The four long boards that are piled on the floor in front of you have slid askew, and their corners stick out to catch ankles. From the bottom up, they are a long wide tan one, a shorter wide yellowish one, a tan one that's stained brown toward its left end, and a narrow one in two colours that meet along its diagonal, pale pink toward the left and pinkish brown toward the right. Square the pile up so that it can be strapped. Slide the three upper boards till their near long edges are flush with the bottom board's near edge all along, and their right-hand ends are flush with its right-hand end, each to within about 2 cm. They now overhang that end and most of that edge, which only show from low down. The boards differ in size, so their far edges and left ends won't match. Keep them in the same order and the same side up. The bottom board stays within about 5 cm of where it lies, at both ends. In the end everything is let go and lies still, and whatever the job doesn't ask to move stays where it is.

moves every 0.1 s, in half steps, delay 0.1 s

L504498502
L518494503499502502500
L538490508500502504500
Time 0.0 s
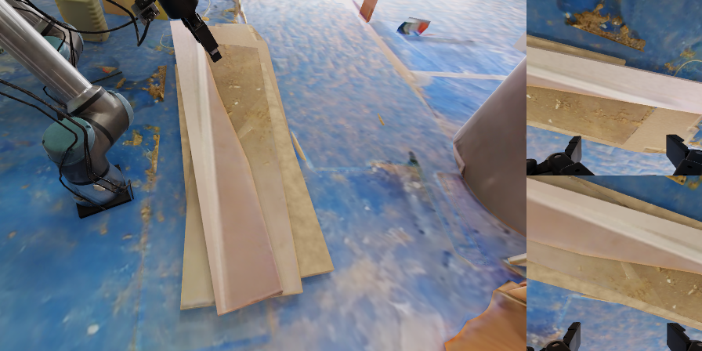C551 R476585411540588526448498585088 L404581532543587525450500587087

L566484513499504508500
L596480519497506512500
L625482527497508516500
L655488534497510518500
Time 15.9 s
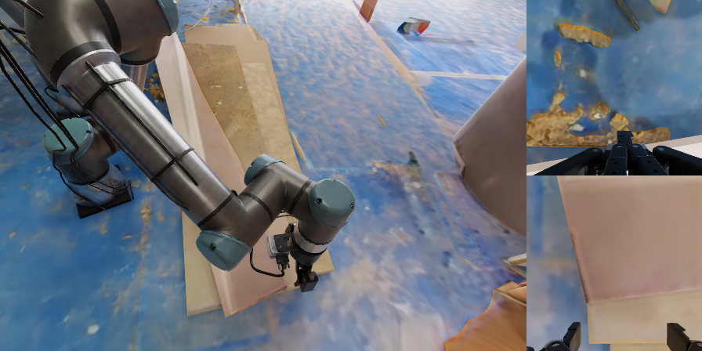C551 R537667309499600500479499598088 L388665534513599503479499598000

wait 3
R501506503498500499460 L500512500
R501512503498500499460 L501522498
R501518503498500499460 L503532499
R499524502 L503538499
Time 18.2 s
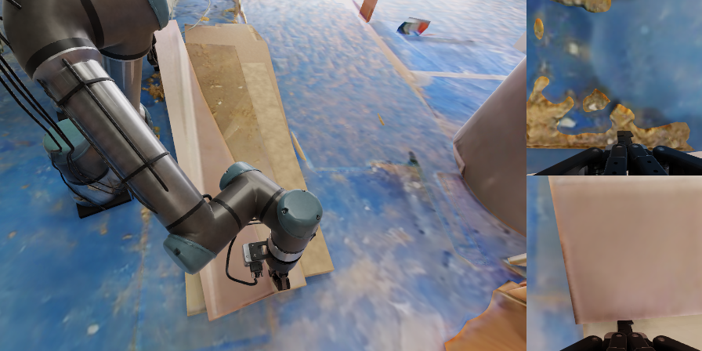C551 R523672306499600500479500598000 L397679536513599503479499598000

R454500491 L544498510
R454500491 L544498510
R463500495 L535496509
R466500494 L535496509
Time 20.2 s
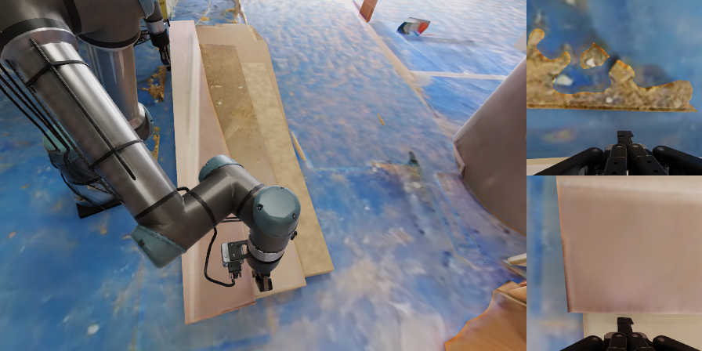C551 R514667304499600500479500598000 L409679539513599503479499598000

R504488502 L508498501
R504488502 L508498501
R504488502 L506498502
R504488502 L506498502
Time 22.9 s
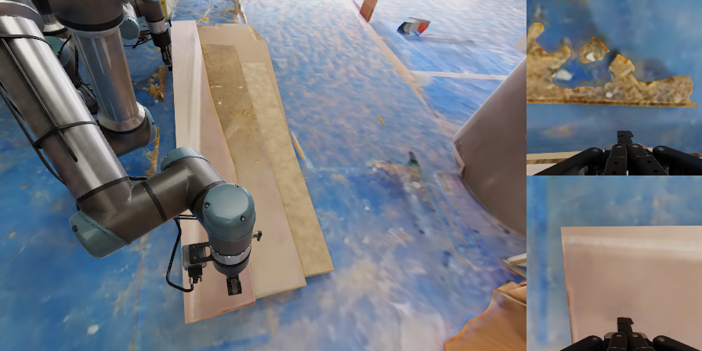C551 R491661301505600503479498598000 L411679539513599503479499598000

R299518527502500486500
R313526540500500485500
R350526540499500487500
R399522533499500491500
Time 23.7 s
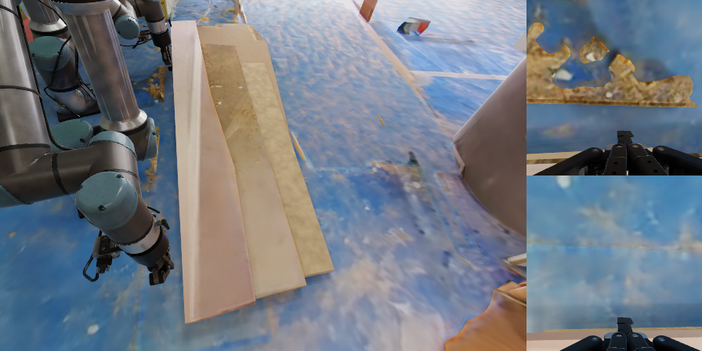C551 R461665306513599503479500598000 L411679539513599503479499598000

R497504503
hold
hold
hold
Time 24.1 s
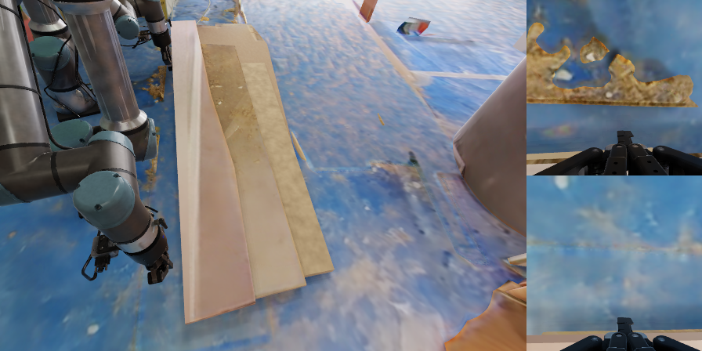C551 R460665306514599503479500598000 L411679539513599503479499598000

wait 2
R500510500
R502520501
R502532501
R502538501
R502542501
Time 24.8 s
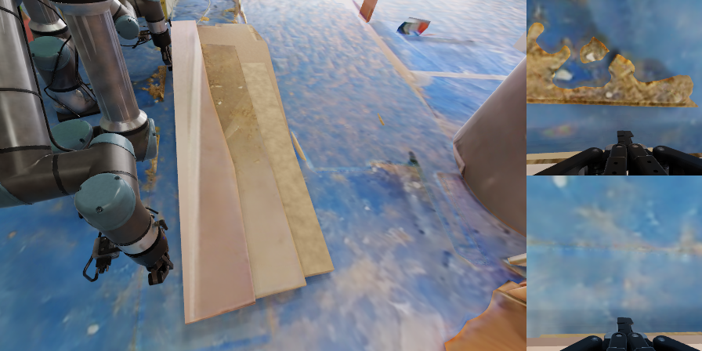C551 R460668306514599503479501598000 L411679539513599503479499598000

R502542501
R502534501
R502532501
R502530501
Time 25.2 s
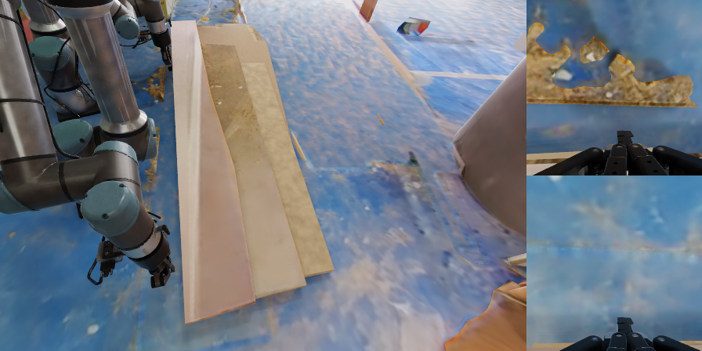C551 R461672306514599503479500598000 L411679539513599503479499598000

R502530501
R502528501
R502526501
R502524501
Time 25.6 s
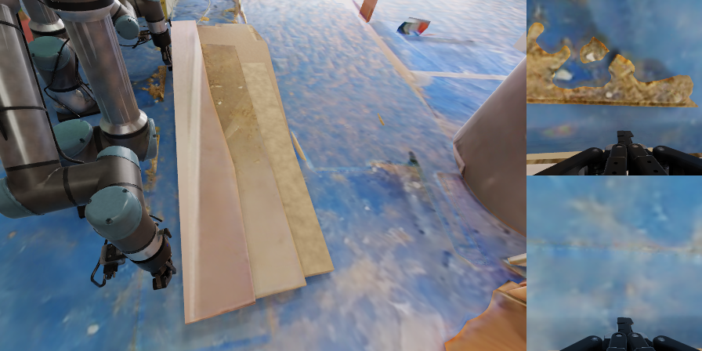C551 R461676306514599503479500598000 L411679539513599503479499598000

R502522501
R502518501
R504514502
R507512503
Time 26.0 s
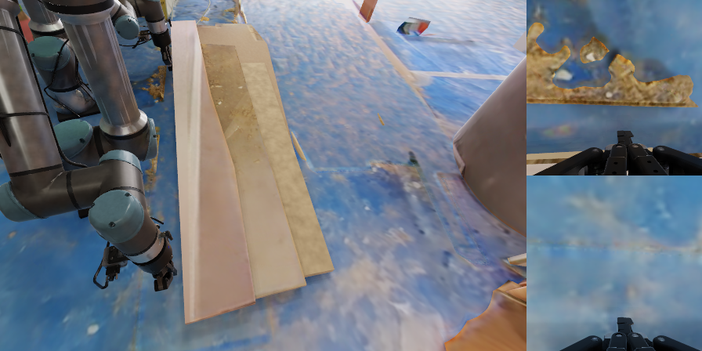C551 R461678306514599503479500598000 L411679539513599503479499598000

R509510504
R510508502
R510508502
R510506502
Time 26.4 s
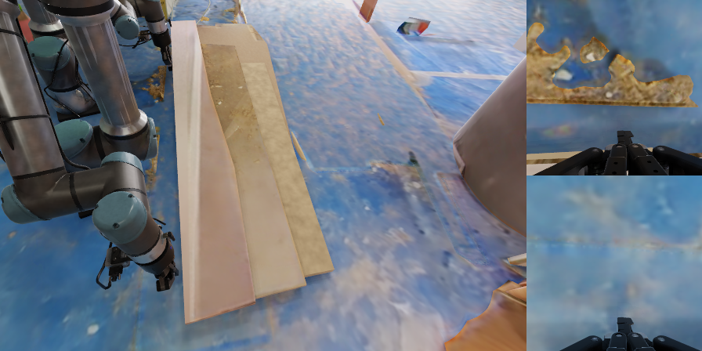C551 R462679307514599503479500598000 L411679539513599503479499598000

R508504501
R508502501
R507500499
R509500499
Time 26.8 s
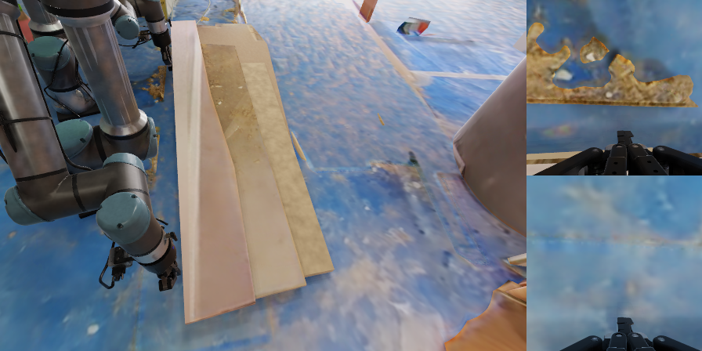C551 R463680307514599503479500598000 L411679539513599503479499598000

R509500499
R509500499
R509500499
R509500499
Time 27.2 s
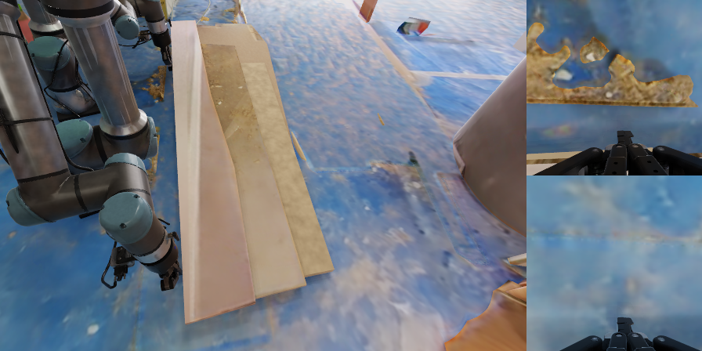C551 R464680307514599503479500598000 L411679539513599503479499598000

R509500499
R509498499
R507498499
R504498500
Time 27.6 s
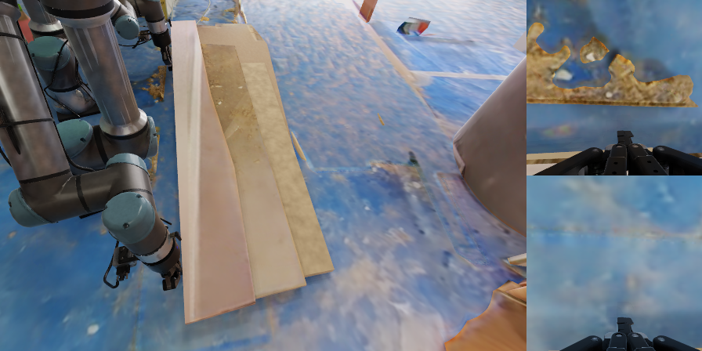C551 R465680307514599503479500598000 L411679539513599503479499598000

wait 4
R504500500 L506498502
R506500501 L510498502
R510502502 L514496504
R512502503 L516496503
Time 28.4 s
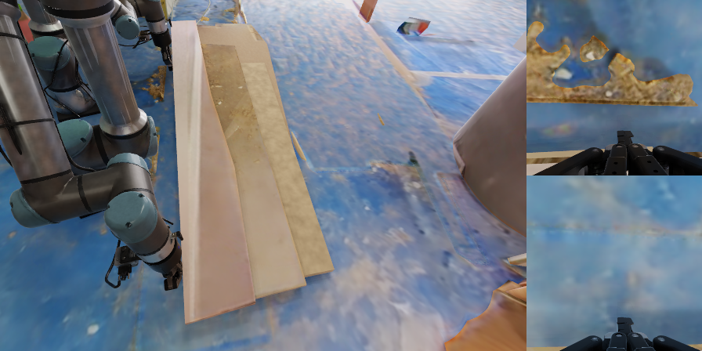C551 R466680307514599503479500598000 L411679539513599503479499598000

R514502504 L520496504
R514500504 L522496505
R514498504 L524496506
R516498504 L526496505
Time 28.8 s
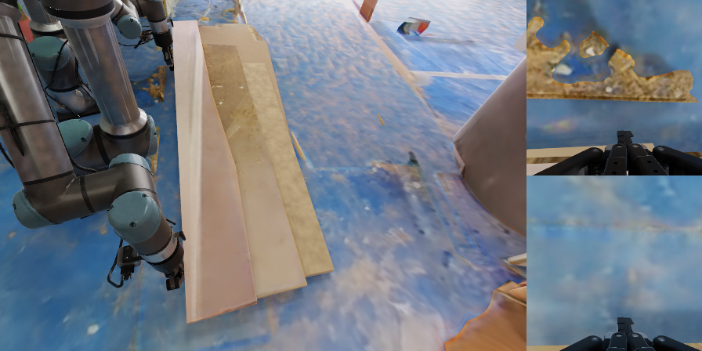C551 R467680307513599503479500598000 L412679539513599503479499598000

R518496503 L528494505
R520498504 L528494505
R520498504 L533494505
R518498503 L536496507
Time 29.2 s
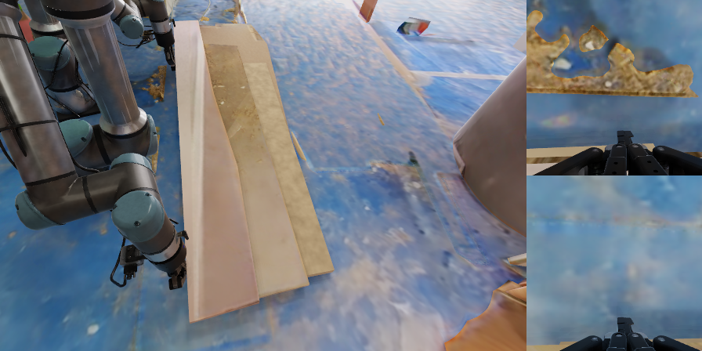C551 R469679308513599503479500598000 L414679540512599503479499598000

R518500503 L540496508
R518500503 L540494508
R518500503 L534494506
R518502503 L538494508
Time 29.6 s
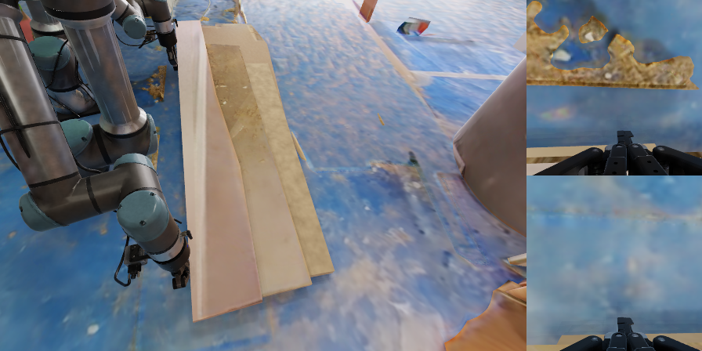C551 R470680308513599503479500598000 L416679540512599503479499598000

R518502503 L543494507
R520500504 L546492509
R517500505 L546492509
R520500504 L546492509
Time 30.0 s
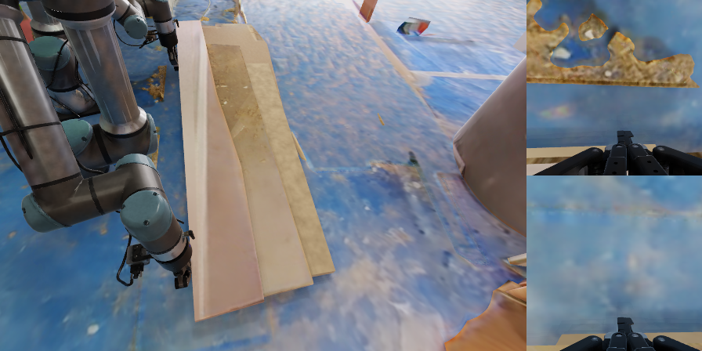C551 R471680308513599502479500598000 L417679540512599503479499598000

R519500506 L550494510
R520498504 L550492510
R519498506 L553492509
R516498504 L546492509
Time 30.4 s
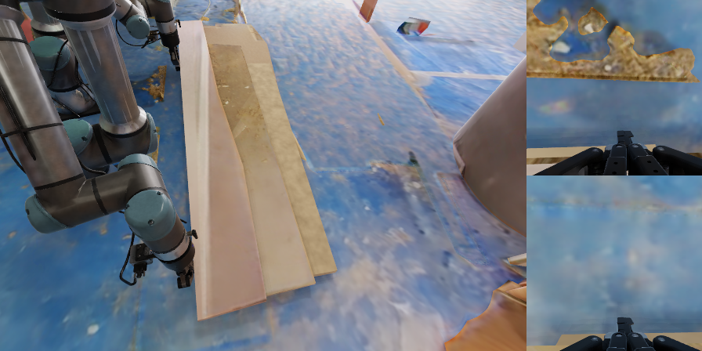C551 R473680309513599503479500598000 L420679541512599503479499598000

R514498504 L538494508
R512498503 L540494508
R510498502 L534492506
R510498502 L526494505
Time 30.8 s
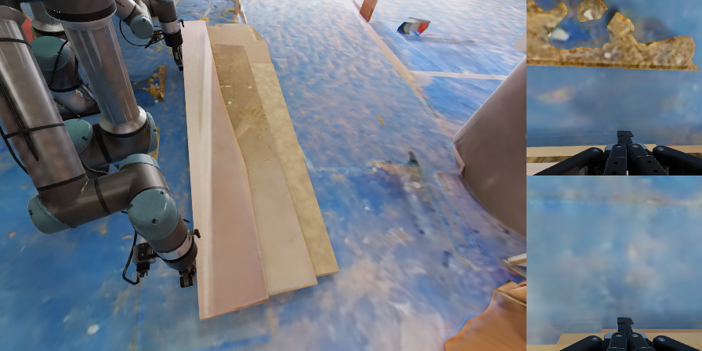C551 R474680309513599503479500598000 L422679542512599503479499598000

R510498502 L526494505
R510498502 L524494504
R508498501 L524494504
R510498502 L526494505
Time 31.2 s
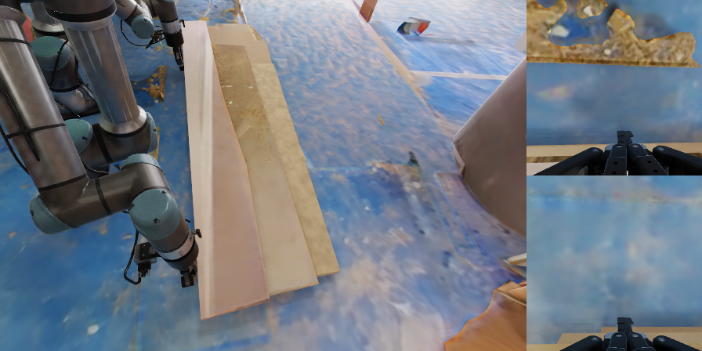C551 R475680309513599503479500598000 L423679542512599503479499598000

R508498501 L526492505
R508498501 L524494504
R508498501 L523494503
R508498501 L524494504
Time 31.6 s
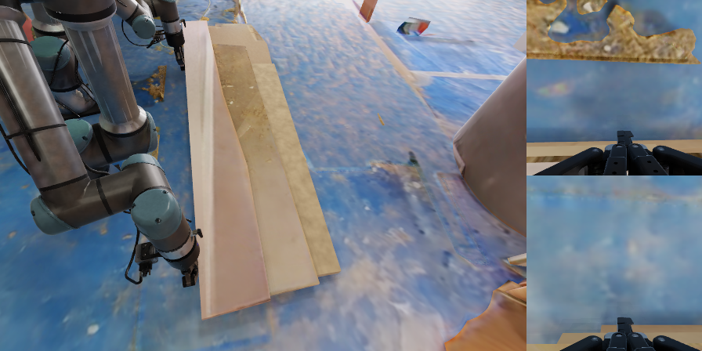C551 R475679309513599503479500598000 L424679542512599503479499598000

R508498501 L524492504
R508498501 L523492503
R508500501 L523492503
R506498502 L523492503
R506500502 L521492502
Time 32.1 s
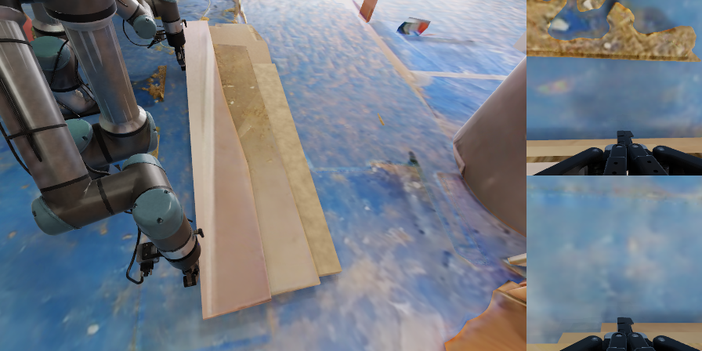C551 R476679309513599503479500598000 L425679542512599503479499598000

R504498502 L516492503
R500500500 L500500500500500500500
hold
R498500499 L496500500
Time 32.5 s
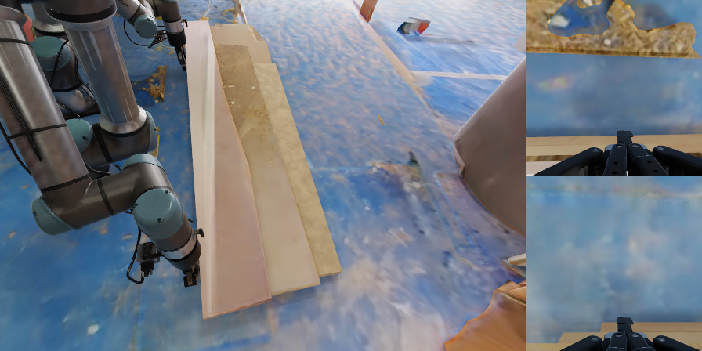C551 R476679309513599503479500598000 L426679542512599503479499598000

R496500500 L494500499
R496500500 L492500499
R496500500 L492500499
L494500499
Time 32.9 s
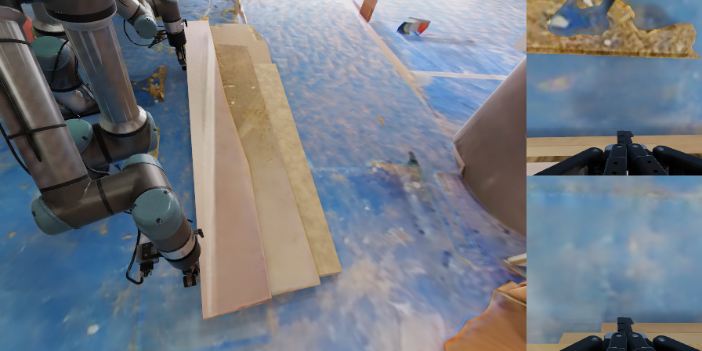C551 R476679309514599503479500598000 L425679542512599503479499598000

L494498499
L496498500
hold
hold
hold
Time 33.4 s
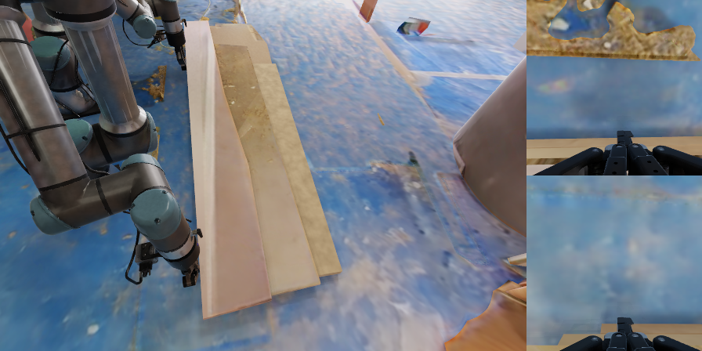C551 R475679309514599503479500598000 L425678542512599503479499598000

hold
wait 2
R495468491503514503500 L488464497500500500540
R488436482506526507500 L475424493500500500540
R489408469509538510500 L473386493500500500540
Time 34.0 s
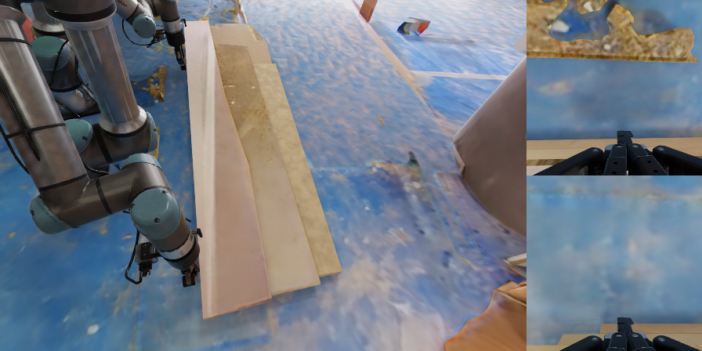C551 R475678309513599503481500598000 L424676542512599503479499598000

R491388459511546511500 L476358494500500500540
R507384449511552511500 L480342496500500500540
R521384441511554511500 L484334497500500500540
R522412453509542510500 L488372497500500500540
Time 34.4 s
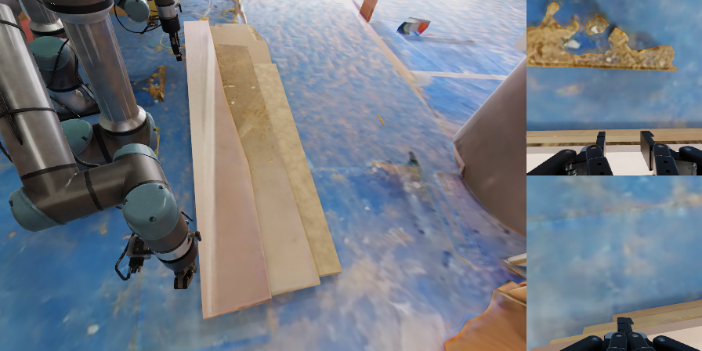C551 R475667305510599505498495600000 L421662541512599503479499598040

R519440467506528507500 L492410499500500500540
R512466481503516503500 L494448498500500500535
R506484492501508503500 L498474499501500498522
R502492494 L500488500501500498509
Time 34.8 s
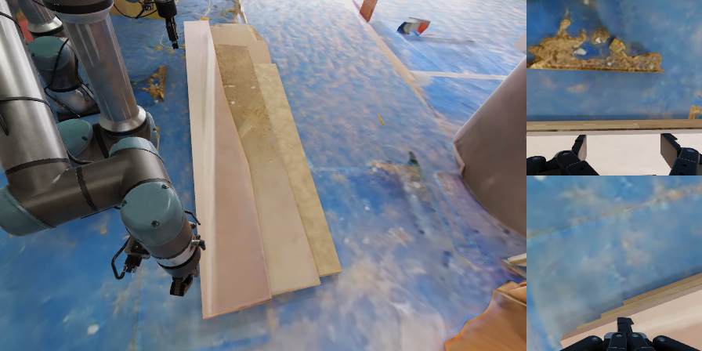C551 R477658300508599506512493599000 L420649541512599503479500598080

L502494501501500498507
hold
hold
hold
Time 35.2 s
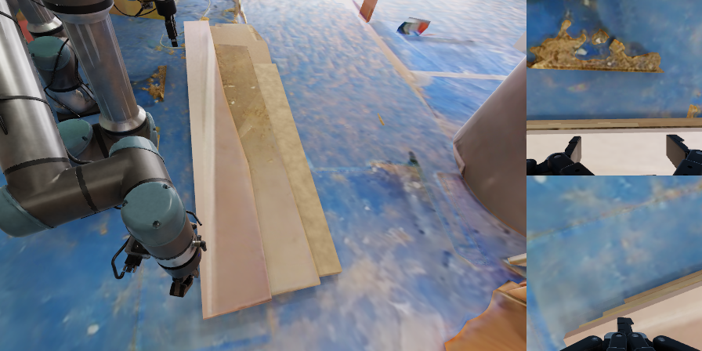C551 R477657299507600506514493599000 L420648541512599503479499598088

hold
R502502501
R506500496502506501500
R515500491502512501500
R527498483504522502500
R539498475505532504500
R550498469507542505500
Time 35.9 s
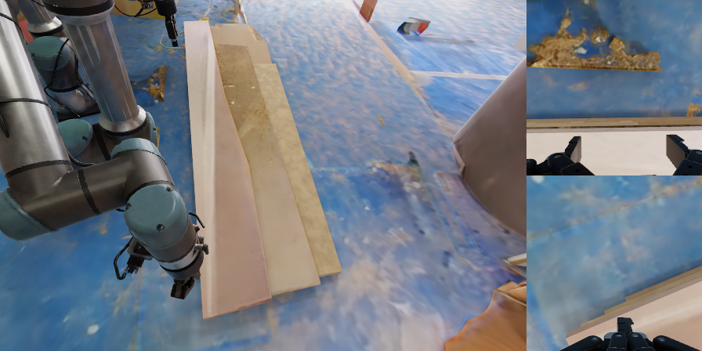C551 R479657298507600507519492598000 L420648541513599503479499598088

R561498463508552508500
R569500460509560510500
R577502457509566510500
R584506455508570512500
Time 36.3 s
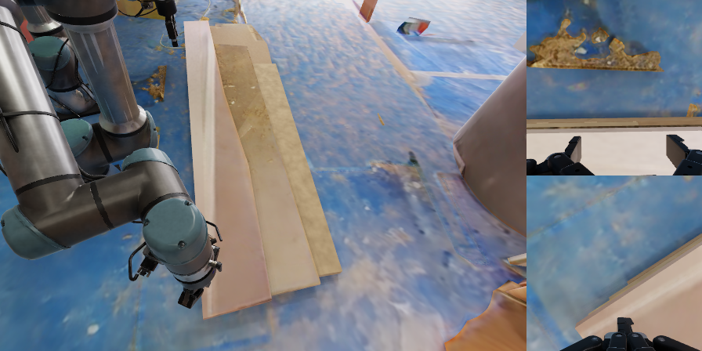C551 R485657294506599508537490592000 L420648541512599503479499598088

R591508456507574514500
R595512456507576514500
R598516459506576516500
R599520462506576516500
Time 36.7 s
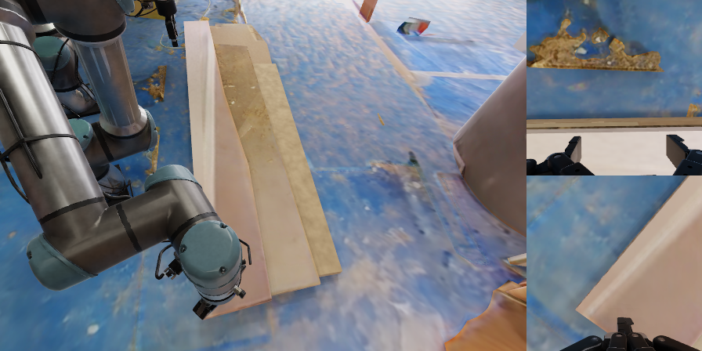C551 R498658288503599510567490574000 L420648541512599503479499598088

R597524465506574516500
R593526470504572515500
R589528475504568515500
R581528478503562514500
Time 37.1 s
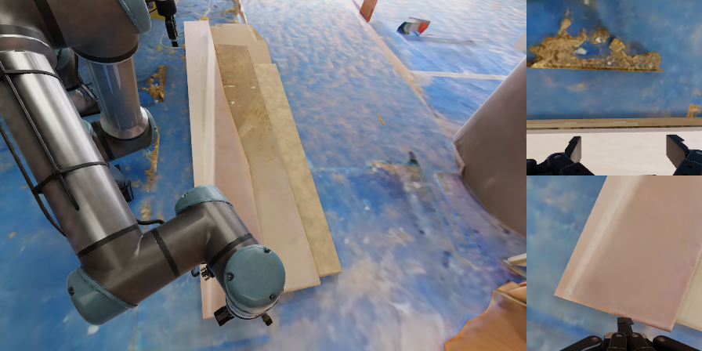C551 R509661284500599512586494550000 L420648541512599503479499598088

R572526483502556512500
R562524487502548512500
R551520492501538509500
R537514494501528507500
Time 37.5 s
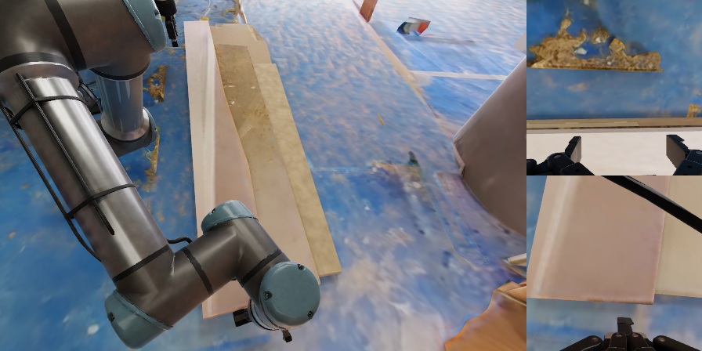C551 R518664282498599513596498529000 L420648541512599503479499598088

R524510495500518504500
R514506497501510503500
R507502499
hold
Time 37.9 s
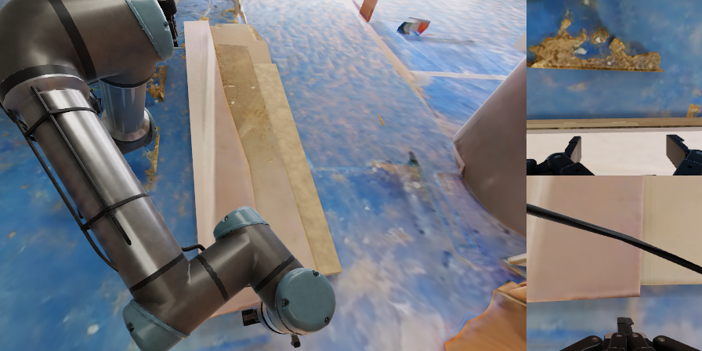C551 R520665281497599514597500522000 L420648541512599503479499598088

hold
hold
hold
hold
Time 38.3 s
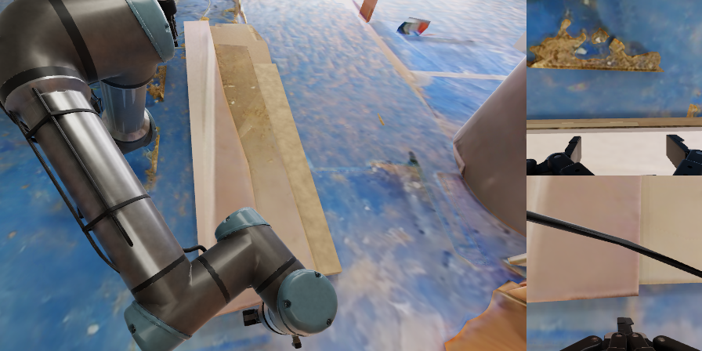C551 R521665281497599514598500522000 L420648541512599503479499598088

R500512500
R499522502
R499532502
R498540504
R498544504
R499546502
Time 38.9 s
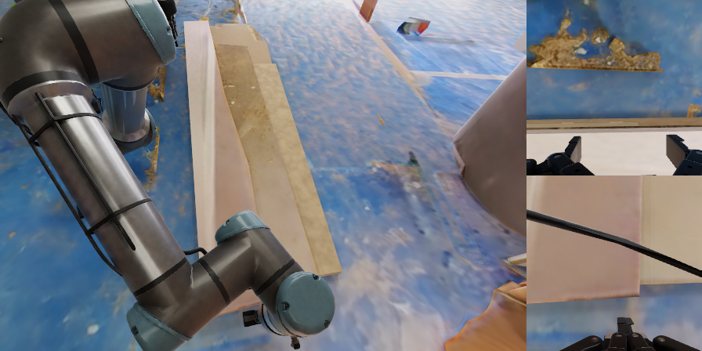C551 R521669282497599514598500522000 L420648541512599503479499598088

R499536502
R499536502
R499534502
R499530502
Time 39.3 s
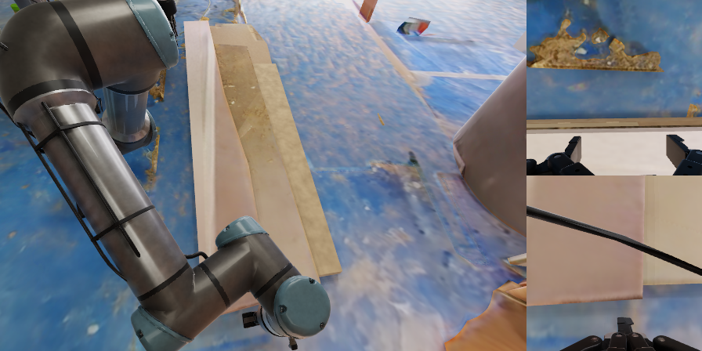C551 R521673282497599514598500522000 L420648541512599503479499598088

R498530506
R497528507
R496528509
R497522507
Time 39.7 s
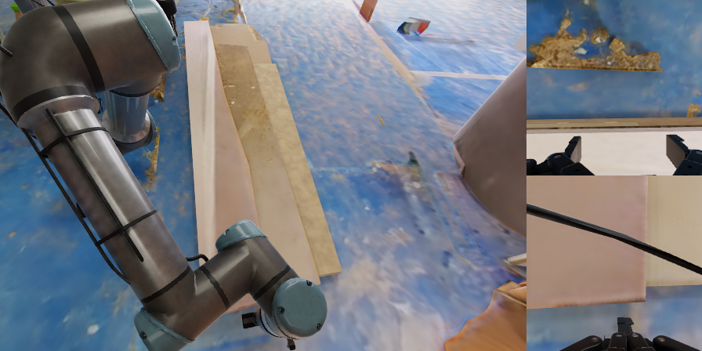C551 R521677282497599514598500522000 L420648541512599503479499598088

R495516511
R496512514
R496508516
R496506516
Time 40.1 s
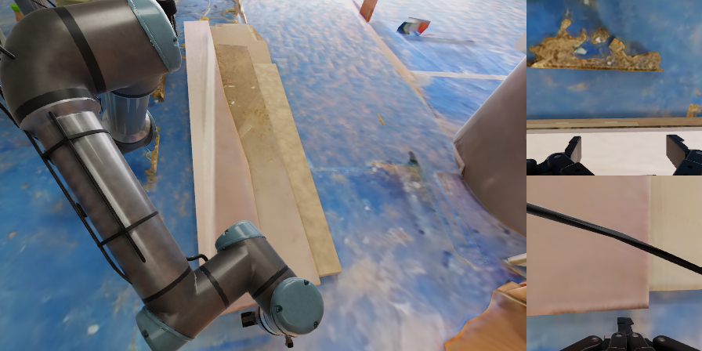C551 R520679283497599514598500522000 L420648541512599503479499598088

R496502516
R496500514
R496500514
R496498514
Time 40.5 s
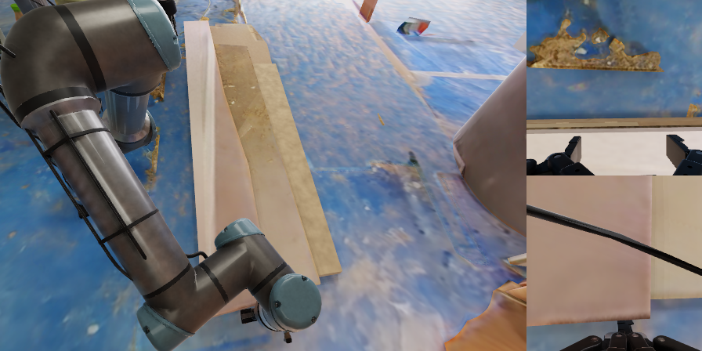C551 R520679285496599514598500522000 L420648541512599503479499598088

R497498512
R497498512
R498498510
R499498508
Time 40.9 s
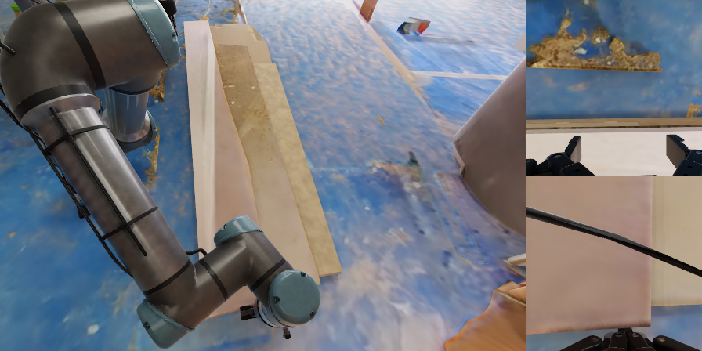C551 R520679287496599514598500522000 L420648541512599503479499598088

R499498508
R499498508
R498498510
R498498510
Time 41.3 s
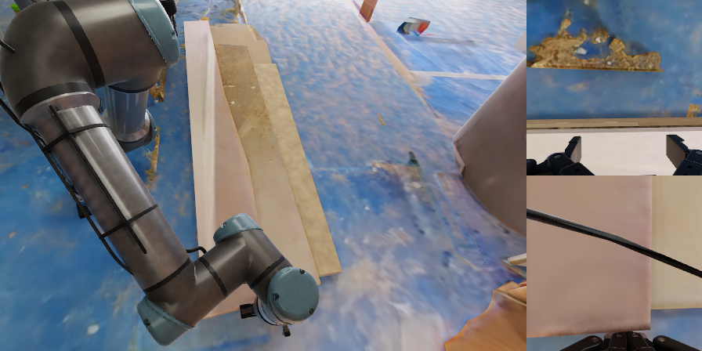C551 R520679287497599514598500522000 L420648541512599503479499598088

R496500509
R496500509
R496500509
R496500509
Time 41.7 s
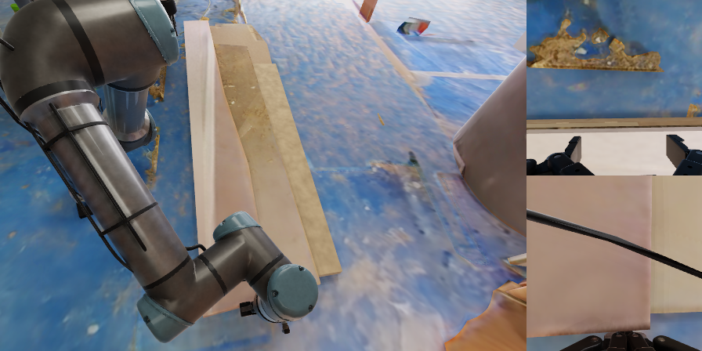C551 R519679288497599514598500522000 L420648541512599503479499598088

R498500510
R497500507
R498500506
hold
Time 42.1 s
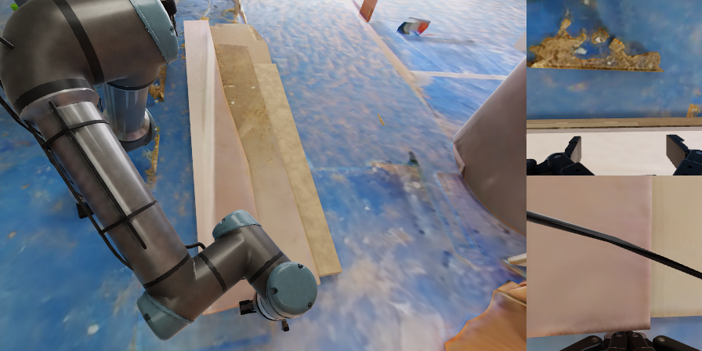C551 R519679289497599514598500522000 L420648541512599503479499598088

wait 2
R498500510
R496500516
R494500524
R495498528
R493498532
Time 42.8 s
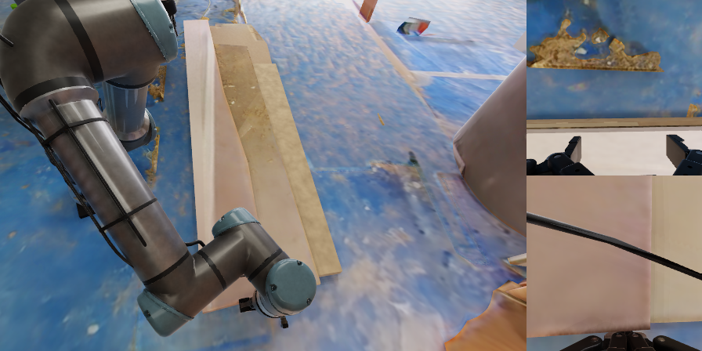C551 R519679290497599514598500522000 L420648541512599503479499598088

R493500536
R493502536
R493502536
R491504535
